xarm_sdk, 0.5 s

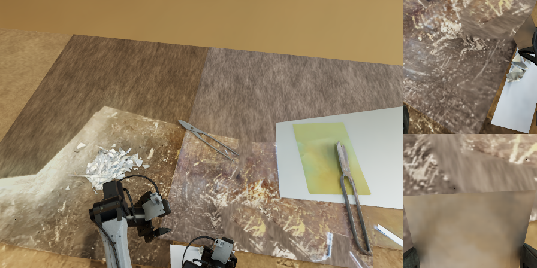R 164 -34 61, 67 -16 -72, -21 -98 3, 73. L 214 175 236, 32 -63 -71, -88 -47 1, 95. Camera -7 16 1099, 54 8 -84, 15 -99 0
right.set_servo_cartesian([163.9, -34.4, 60.7, 178.0, -43.9, -10.6])
right.set_gripper_position(631)
left.set_servo_cartesian([214.3, 175.5, 235.7, 179.1, -44.8, -61.4])
left.set_gripper_position(818)

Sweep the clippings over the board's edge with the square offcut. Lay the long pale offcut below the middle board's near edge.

right.set_servo_cartesian([272.8, -95.3, 74.3, 180.6, -24.0, -19.8])
right.set_gripper_position(472)
left.set_servo_cartesian([214.4, 175.5, 235.8, 179.2, -44.9, -61.5])
left.set_gripper_position(825)
